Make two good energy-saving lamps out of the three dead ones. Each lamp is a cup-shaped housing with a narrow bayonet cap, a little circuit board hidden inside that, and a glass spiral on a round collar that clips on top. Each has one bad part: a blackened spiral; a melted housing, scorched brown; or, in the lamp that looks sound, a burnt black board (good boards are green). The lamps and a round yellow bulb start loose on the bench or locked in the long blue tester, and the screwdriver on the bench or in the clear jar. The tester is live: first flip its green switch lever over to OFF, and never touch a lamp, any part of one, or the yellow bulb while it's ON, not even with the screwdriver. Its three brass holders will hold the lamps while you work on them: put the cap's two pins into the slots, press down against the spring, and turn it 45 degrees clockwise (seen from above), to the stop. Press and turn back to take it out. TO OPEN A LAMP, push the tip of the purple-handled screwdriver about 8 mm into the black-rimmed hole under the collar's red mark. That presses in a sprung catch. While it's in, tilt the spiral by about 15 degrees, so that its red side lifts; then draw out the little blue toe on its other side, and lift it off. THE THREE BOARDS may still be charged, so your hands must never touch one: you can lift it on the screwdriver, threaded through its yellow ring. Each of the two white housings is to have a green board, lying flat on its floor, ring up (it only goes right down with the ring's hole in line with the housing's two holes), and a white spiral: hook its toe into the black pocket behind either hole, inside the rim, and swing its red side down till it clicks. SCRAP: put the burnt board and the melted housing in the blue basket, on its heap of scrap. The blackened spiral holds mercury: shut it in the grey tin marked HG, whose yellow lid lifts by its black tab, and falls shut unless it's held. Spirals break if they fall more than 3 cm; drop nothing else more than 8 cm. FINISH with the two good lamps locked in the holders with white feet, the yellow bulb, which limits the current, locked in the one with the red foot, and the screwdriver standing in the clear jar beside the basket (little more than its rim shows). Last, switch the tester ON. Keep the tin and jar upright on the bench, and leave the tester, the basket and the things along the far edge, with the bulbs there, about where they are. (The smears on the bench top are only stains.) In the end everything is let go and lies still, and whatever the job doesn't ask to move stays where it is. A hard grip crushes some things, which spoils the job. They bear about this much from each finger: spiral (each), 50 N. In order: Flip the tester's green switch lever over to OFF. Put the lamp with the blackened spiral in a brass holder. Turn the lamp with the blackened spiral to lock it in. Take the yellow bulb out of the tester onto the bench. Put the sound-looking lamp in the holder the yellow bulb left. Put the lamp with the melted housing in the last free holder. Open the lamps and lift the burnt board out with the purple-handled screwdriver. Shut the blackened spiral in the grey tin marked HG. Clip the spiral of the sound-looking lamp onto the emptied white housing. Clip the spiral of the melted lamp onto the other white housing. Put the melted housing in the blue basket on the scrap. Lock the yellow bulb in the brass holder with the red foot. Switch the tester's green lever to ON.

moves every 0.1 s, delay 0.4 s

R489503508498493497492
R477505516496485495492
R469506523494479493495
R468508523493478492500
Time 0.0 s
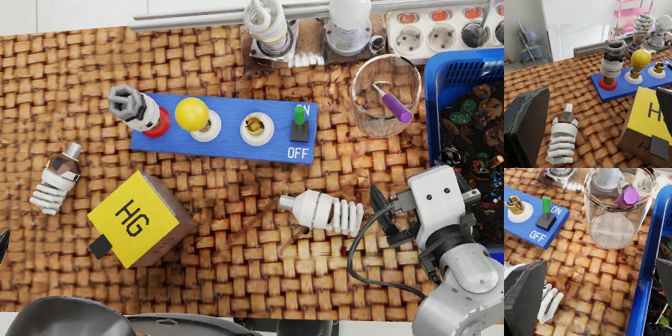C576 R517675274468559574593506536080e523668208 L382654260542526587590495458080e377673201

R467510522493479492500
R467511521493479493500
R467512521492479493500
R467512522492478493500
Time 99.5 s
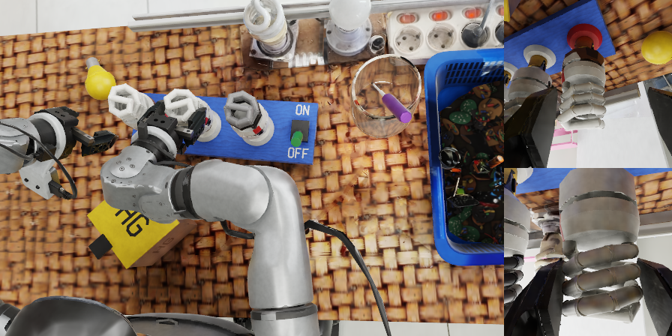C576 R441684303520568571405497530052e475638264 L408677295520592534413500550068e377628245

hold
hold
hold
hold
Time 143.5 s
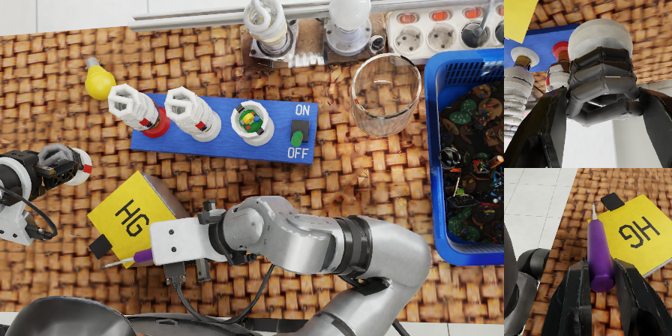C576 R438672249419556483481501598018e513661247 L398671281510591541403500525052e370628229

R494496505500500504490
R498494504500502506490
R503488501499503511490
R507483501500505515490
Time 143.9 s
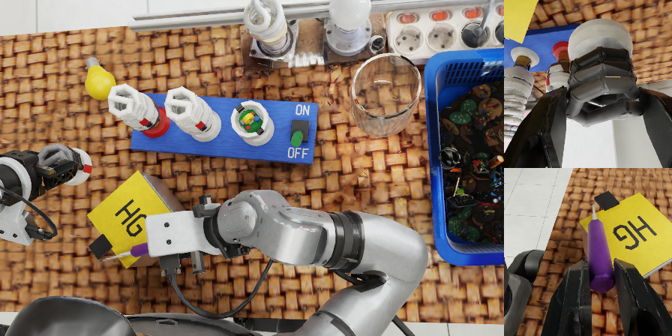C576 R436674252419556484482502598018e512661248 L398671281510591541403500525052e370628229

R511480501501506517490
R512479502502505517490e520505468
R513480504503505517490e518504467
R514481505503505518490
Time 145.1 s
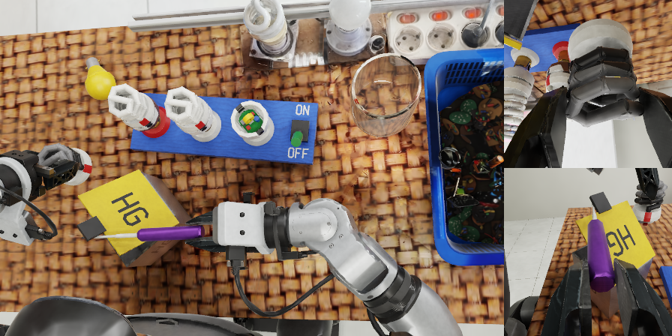C576 R448665255401515497497504600018e521669222 L398671281510591541403500525052e370628229

R506499503502503506490
R506499502501502505490
R507500503501502506490
R507500503501502506490
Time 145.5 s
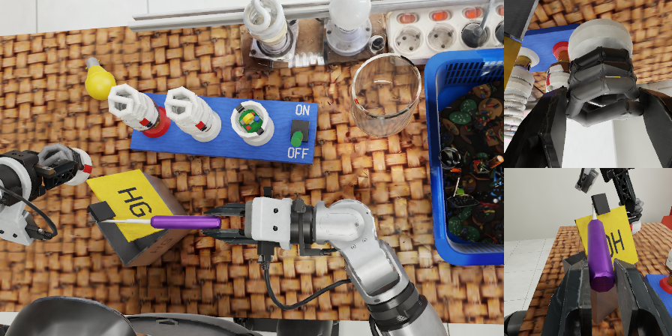C576 R453665258400502503503502600018e520672216 L398671281510591541403500525052e370628229

R507501502501503507490
R505500501500502505490
R502499500500501503490
R500498499
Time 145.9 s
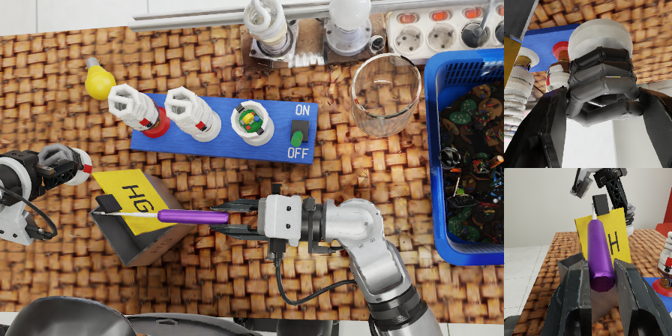C576 R455665260400496505505501600018e519674214 L398671281510591541403500525052e370628229

R499497498
R499497498
R499497498
R499497498
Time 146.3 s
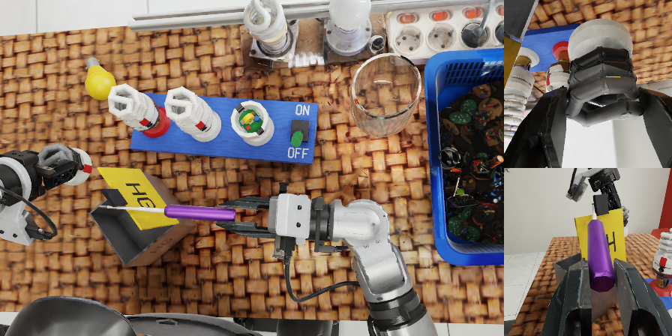C576 R457666261401492507507501600018e517675213 L398671281510591541403500525052e370628229

R499498498
R499498499
hold
hold
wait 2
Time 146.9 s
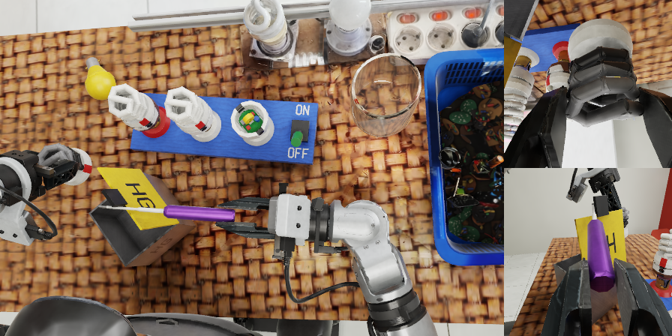C576 R457666260401492507507501600018e517675212 L398671281510591541403500525052e370628229

hold
L503500494500501499490
L505500489500502498490
L508499485499503496490
L509499484499503496490
L510499483499503496490
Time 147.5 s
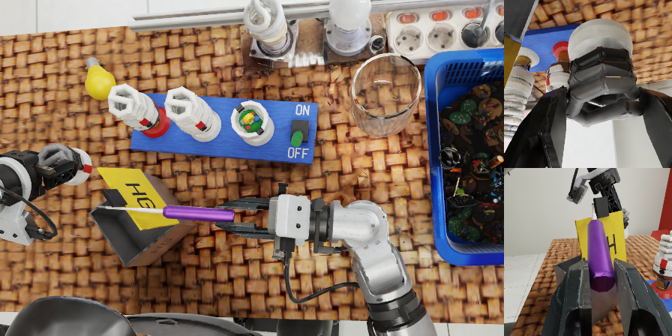C576 R457665260401491507507502600018e517675212 L398671281510591541403500525052e370628229

L508500487500502497490
L508499487500502497490
L508499487499502497490
L509499484499502496490
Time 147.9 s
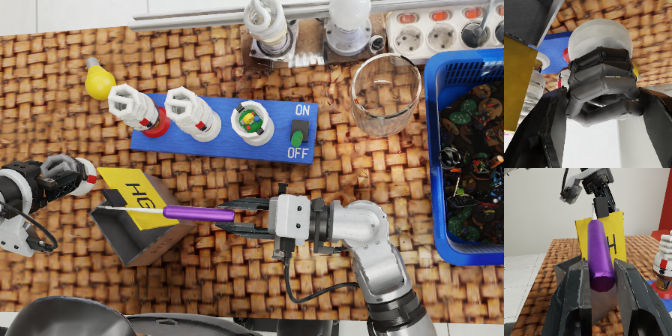C576 R457665260401491507507502600018e517675212 L400670277515590540404504527052e369630226

L510500484499503496490
L510500483499503496490
L508500487499503498490
L508500487
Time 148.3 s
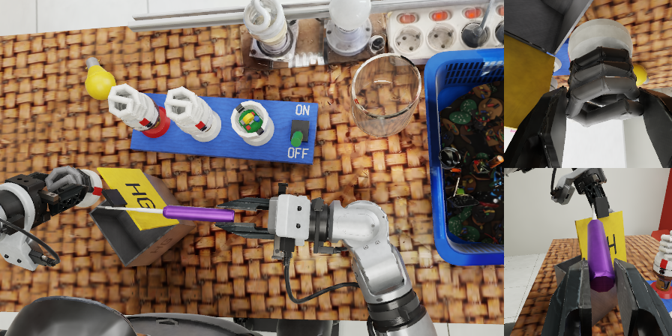C576 R457665260401491507507502600018e517675212 L403670272519590540404507529052e368632223

L509500487499501498490
L510500485499501497490
L511501484
L509501487
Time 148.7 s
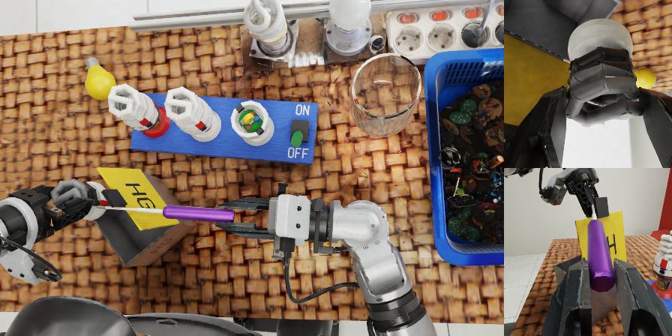C576 R457665260401491507507502600018e517675212 L405670268522589539405509531052e368634220

L509502488
L510503488
L511505486
L511505486
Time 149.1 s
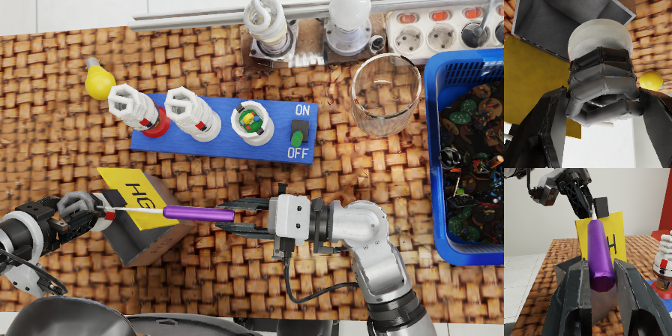C576 R457665260401491507507502600018e517675212 L408670264524589539406511532052e368635218

L508510491
L507514496
L505518500
L504516501
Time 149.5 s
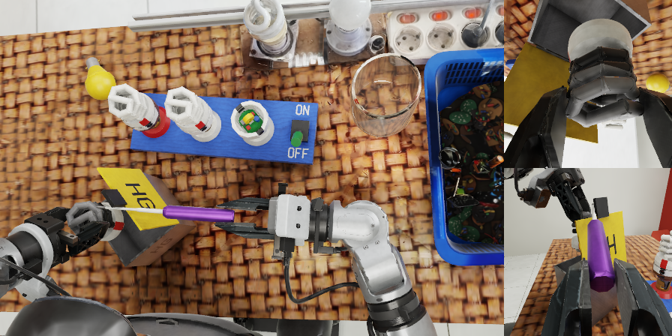C576 R457665260401491507507502600018e517675212 L412670260524589540406511533052e368636217

L503517501
L503518502
L503519502
L503517502
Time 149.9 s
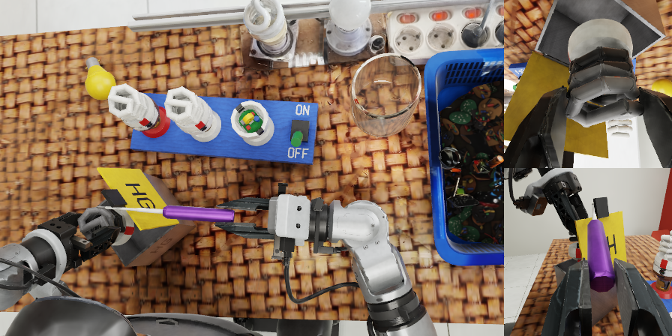C576 R457665260401491507507502600018e517675212 L414674259524588540406511533052e368636216

L503517502
L504518502
L504519502
L503514501
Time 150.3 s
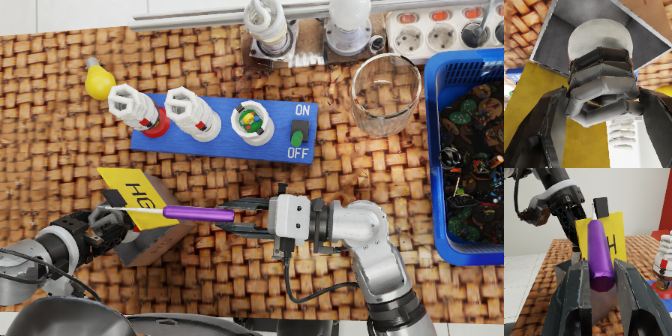C576 R457665260401491507507501600018e517675212 L415679260524589539406511533052e368636218

L503513501
L503515501
L503515500
L503515501
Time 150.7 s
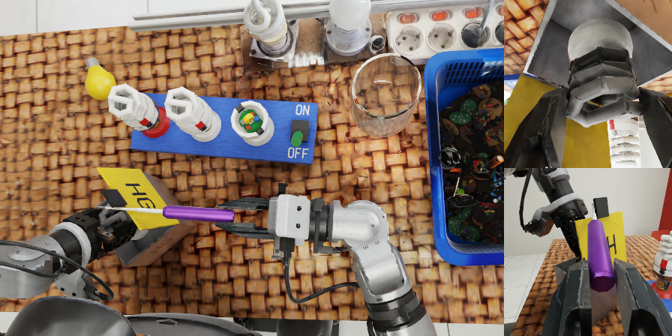C576 R457665260401491507507501600018e517675212 L416684261524589539406511532052e368634220

L504515502
L504514501
L504514502
L504515502
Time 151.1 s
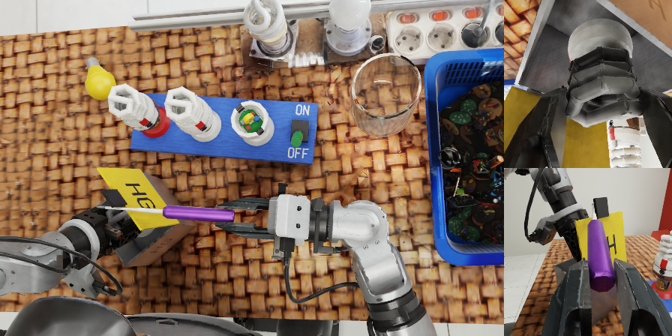C576 R457665260401491507507501600018e517675212 L417688262524589539406511532052e368633223

L503513501
L501507501
L500503500
L500502498499500499514
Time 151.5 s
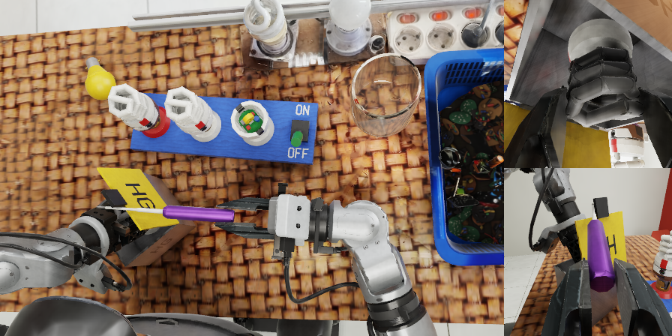C576 R457665260401491507507501600018e517675212 L418693264524589539406511532052e369632227

L500502497499500499507
L500502497
L499502496
L500502496
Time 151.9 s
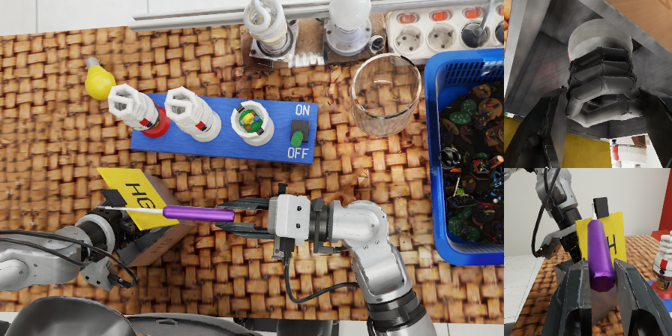C576 R457665260401491507507501600018e517675212 L419696265524589539406512532053e370632231

L500501497
L500501498
hold
L497489497
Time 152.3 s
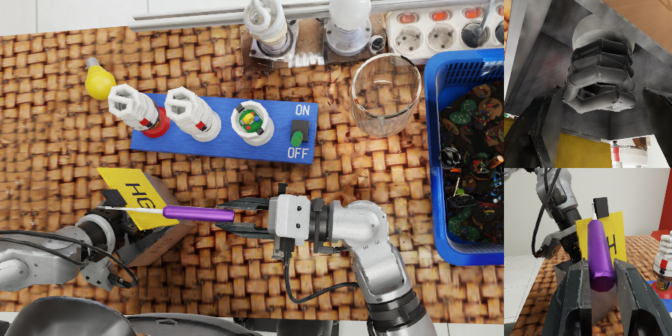C576 R457665260401491507507501600018e517675212 L419696264525589539406512532060e370632231

L494478494
L489471489
L486472484498502501500
L485481490497502501500
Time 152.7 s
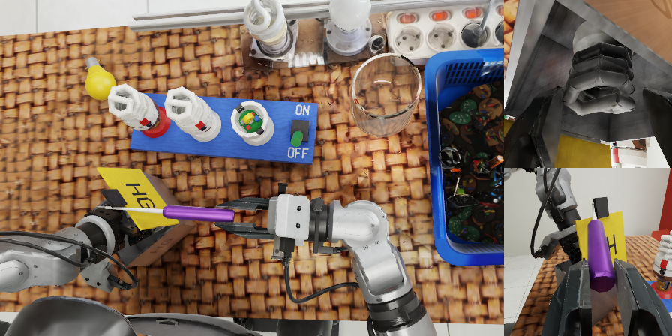C576 R457665260401491507507501600018e517675212 L419696264525589539406512532060e369632229

L485489499497502501500
L485494507
L486494510
L486494511
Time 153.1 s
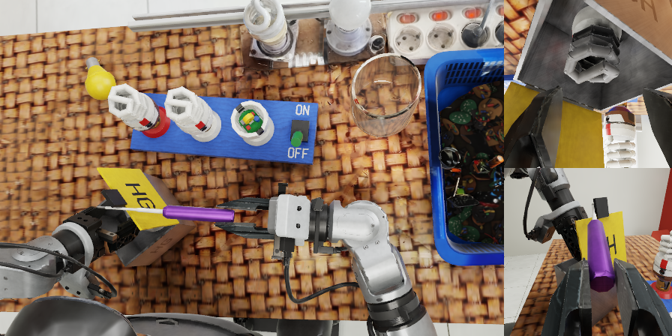C576 R457665260401491507507501600018e517675212 L415686261525588540406512531060e368636218

L486493512
L488494511
L489495512
L488496513
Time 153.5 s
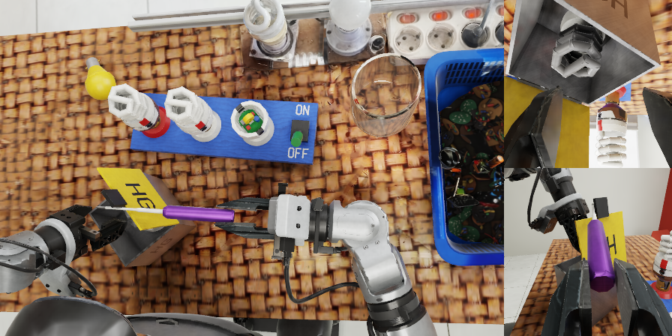C576 R457665260401491507507501600018e517675212 L410684262525589537406513533060e368637216

L487495515
L486495515
L487495515
L487495515
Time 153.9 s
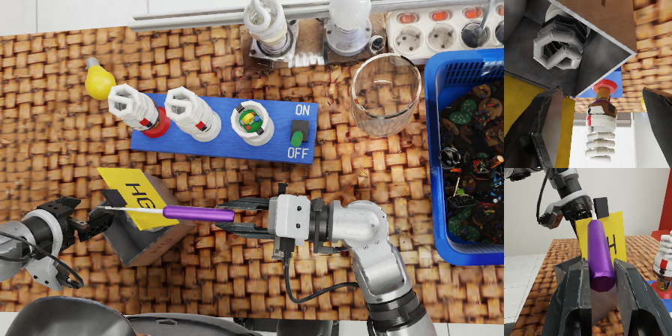C576 R457665260401491507507501600018e517675212 L407683265525589537406513532060e368637216

L488495515
L490496512
L491496511
L492496510
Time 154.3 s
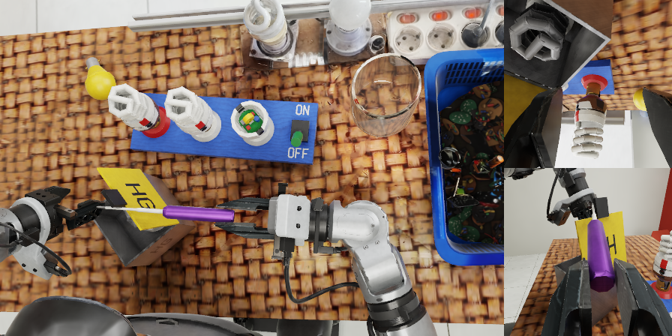C576 R457665260401491507507501600018e517675212 L403682269525589537406513532060e368636218

L492496511
L492496511
L492496510
L493496509
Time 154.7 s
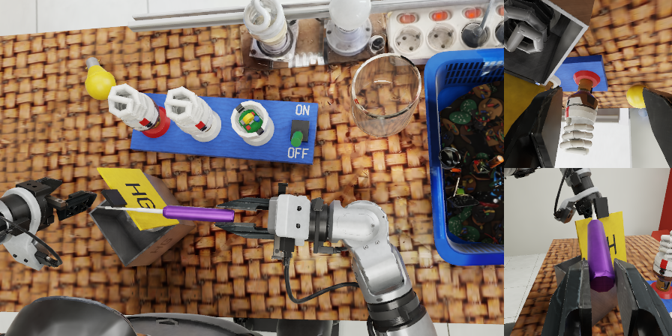C576 R457665260401491507507501600018e517675212 L399682272525589537406513532060e368635220

L494496509
L495496508
L495496508
L496496507
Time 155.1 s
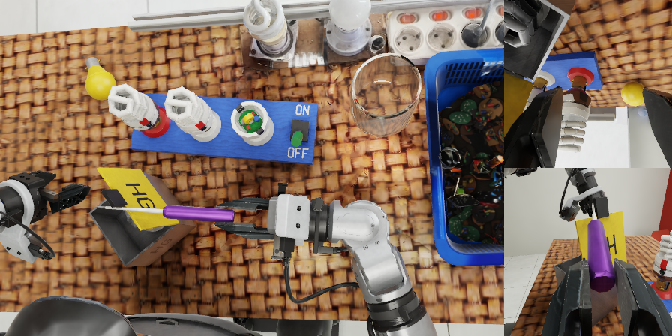C576 R457665260401491507507501600018e517675212 L397682275525589537406513532060e368634221

L496496507
L496496507
L496497507
L496497507
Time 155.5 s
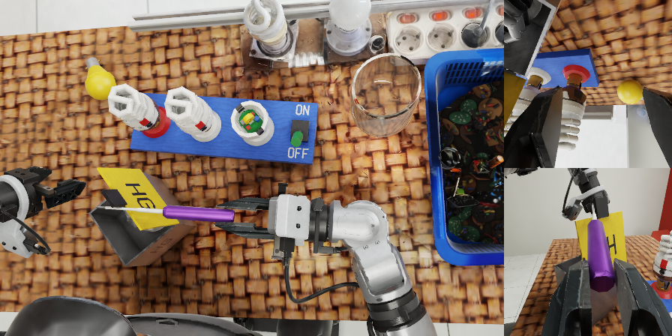C576 R457665260401491507507501600018e517675212 L395681276525589537406513532060e368633222

L496496507
L496496507
L496496507
L496496507
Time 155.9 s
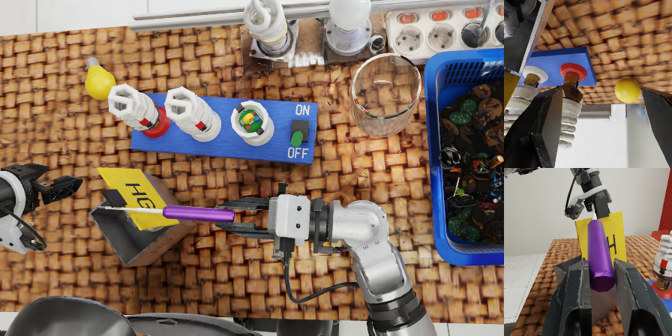C576 R457665260401491507507501600018e517675212 L394681278525590537406513532060e368633223

L496496507
L497496506
L498496505
L500496504
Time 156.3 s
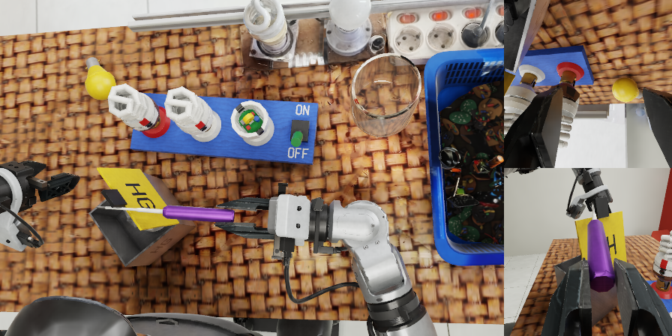C576 R457665260401491507507501600018e517675212 L393681279525590537406513532060e368632223

L500497503
L500497503
L500497503
L500497503
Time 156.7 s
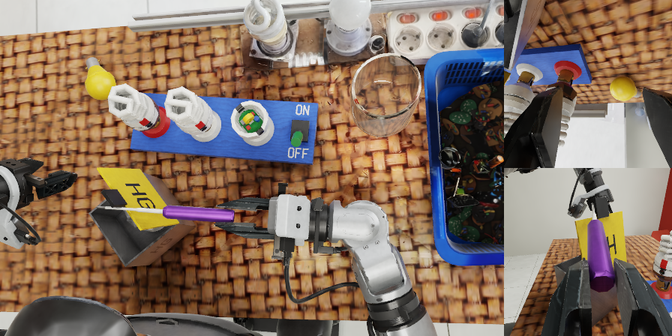C576 R457665260401491507507501600018e517675212 L392681279525590537406513532060e368632224

L500497503
L500498502
hold
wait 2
R495499497500499497490
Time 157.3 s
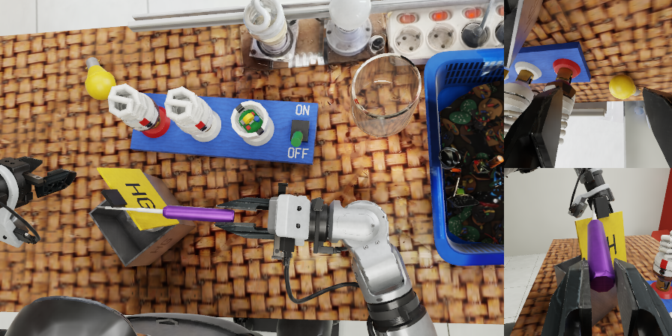C576 R457665260401491507507501600018e517675212 L392680280525589537406513532060e368632224

R490497494500497493490
R486497492500496490490
R485497491499496490490
R489498493498497493490
R489500493498497493490
R488501493499496491490
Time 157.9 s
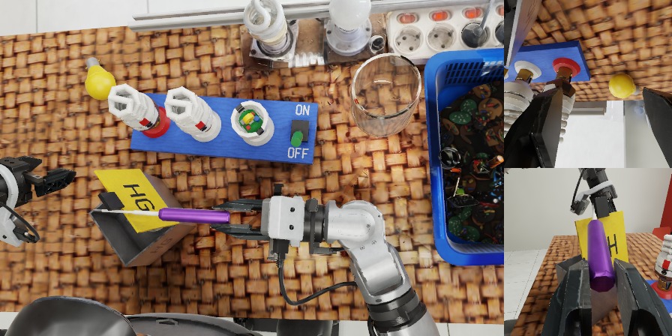C576 R455665259400496505505500600018e518674214 L392680280525589538406513532060e368632224

R485501493499496489490
R486502493499496490490
R486505494498496490490
R486507494498496489490
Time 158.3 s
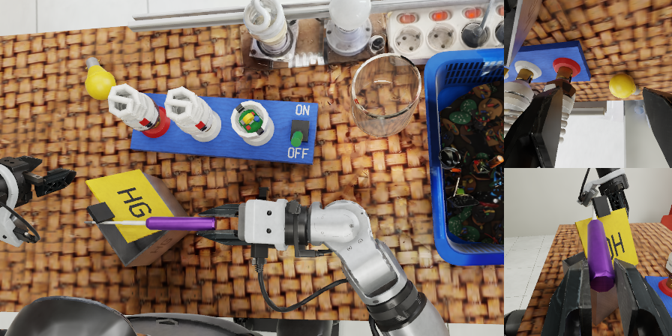C576 R451664257400506502502500600018e521671218 L392680280525589538406513532060e368632224

R485508494499496487490
R489508495498497489490
R489510496499497489490
R489512498499497488490
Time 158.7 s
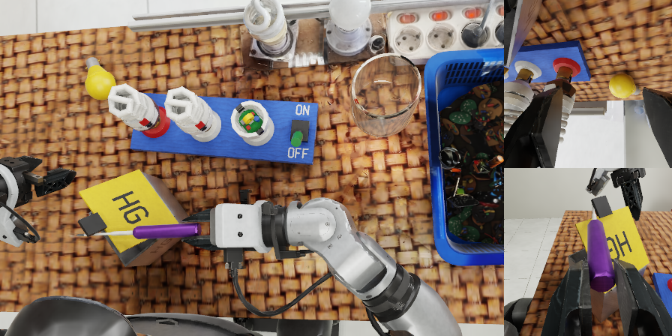C576 R446664255402518496496499600018e521668225 L392680280525589538406513532060e368632224

R487513498499496487490
R491511499499497490490
R492512500499497490490e492489520
R492513502499497488490e490488522
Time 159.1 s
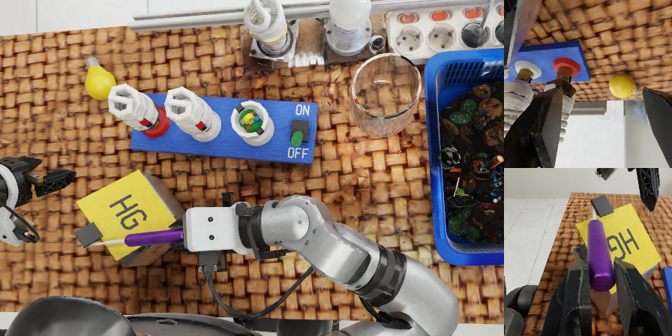C576 R442665254405529492492499600018e520666232 L392680280525589538406513532060e368632224

R490515503500497487490
R493513503499498490490
R502506503499500494490
R510498504
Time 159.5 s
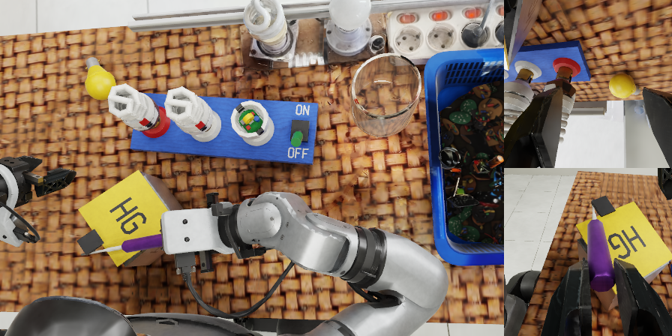C576 R438669252410541488486499599018e517663241 L392680280525589538406513532060e368632224

R515493505
R516490505
R513490503
R511492504501502503490 L506498502501500500509
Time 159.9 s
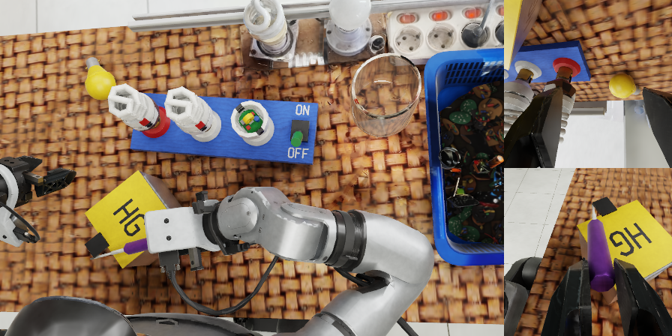C576 R436672252416552484482501598018e514659247 L392680280525589538406513532060e368632224

R511495506500503505490 L511497504502499499509
R512496509500505505490 L516496505502499498507
R512496512502505505490 L518496505502500497500
R512496512502506505490 L517496505
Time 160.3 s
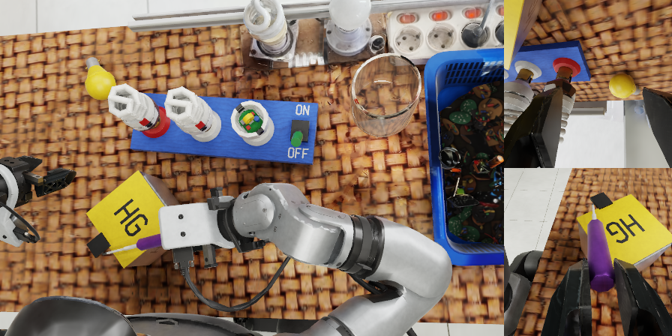C576 R441671253416553485483501599018e518657244 L392680280525589538406513532061e368632224

R509499513502506506490e509499484 L517496504501499498500
R506501514502507506490e506501486 L516496504501499498500
R503503513501507506490 L517496504502498497500
R503505512501507506490 L517496504502499497500
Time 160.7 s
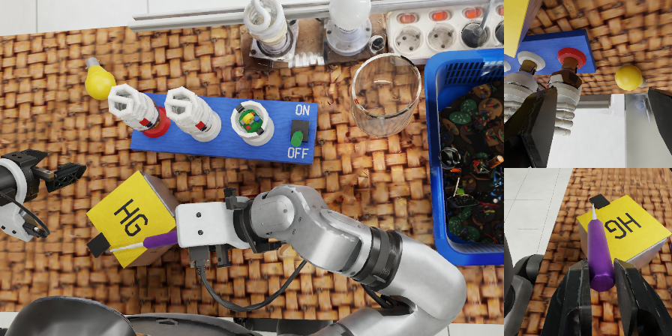C576 R444670254413548487487502599018e521658238 L396678283526588541406513532068e369631226

R503505512501507506490 L516496504501499497500
R503505513501507506490 L515495504501499498500
R503504513501507506490 L515494504
R504504513502508506490 L515493504501498498500
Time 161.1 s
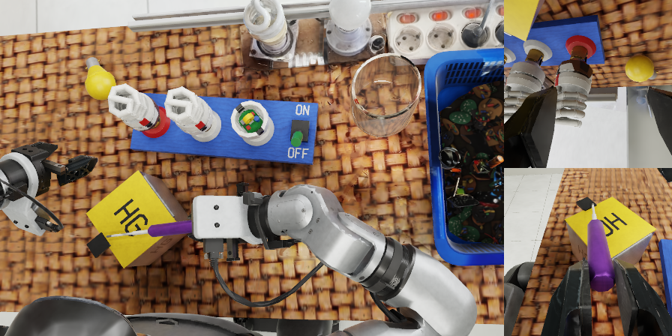C576 R446671257409542494494502600018e524659233 L401676285527586544406513531068e370629228

R504505512502508506490 L515492504502498498500
R504504512502507506490 L514492505502498498500
R504504511502507505490 L515491505502499498500
R505505511501507505490 L515490505502499498500
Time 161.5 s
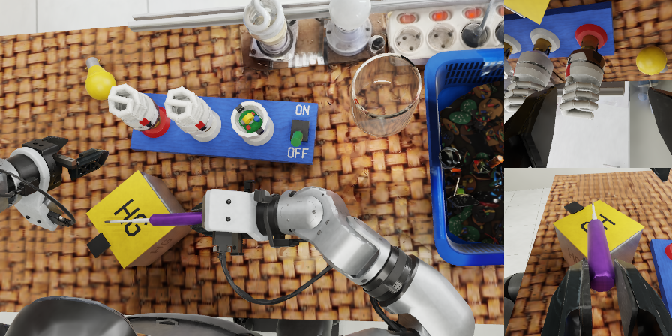C576 R447673260406535500502503600018e523663229 L406675287527585545406514530068e371628230

R505506510501507505490 L514489506503498498500
R505506510501508505490 L514489505503498498500
R505506509501507505490 L514490505503498498500
R506505508502507505490 L514490505502498498500
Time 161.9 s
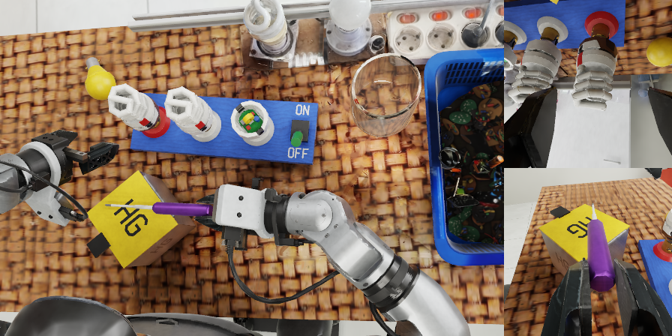C576 R448675263404528508510504599018e523666225 L411672289528583548406515529068e372626233

R507505507502508504490 L514490506502498498500
R507506506502508504490 L514489506502498498500
R507506505502508504490 L513488507503497498500
R507506505502508504490 L512488506502497498500
